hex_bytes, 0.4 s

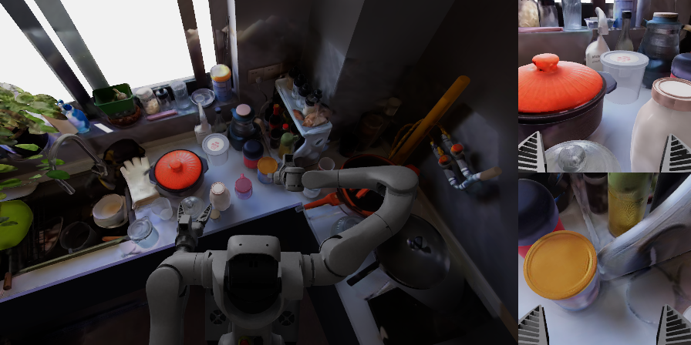R 131 1150 651, -4 85 52, 100 5 0, 113. L -253 1146 493, 1 39 92, 100 -1 -1, 119. Camera 1301, 2 86 50, 100 -2 0

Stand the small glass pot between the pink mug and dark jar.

790A287BC7068119600E980080080080080080001A
